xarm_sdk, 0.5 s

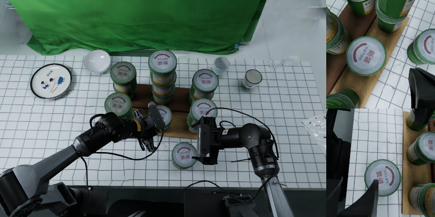R 195 -145 203, 10 58 -81, 99 3 14, 97. L 228 -11 190, 21 -50 -84, -91 -42 2, 0. Camera 12 -29 938, 38 0 -93, 4 -100 2
right.set_servo_cartesian([195.2, -145.4, 203.5, 169.8, -35.0, 97.7])
right.set_gripper_position(838)
left.set_servo_cartesian([227.6, -10.9, 190.0, 178.3, -32.5, -64.3])
left.set_gripper_position(0)

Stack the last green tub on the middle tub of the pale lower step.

right.set_servo_cartesian([171.1, -165.5, 156.0, 175.8, -35.0, 91.8])
right.set_gripper_position(850)
left.set_servo_cartesian([178.8, -30.9, 153.5, 181.8, -32.0, -71.6])
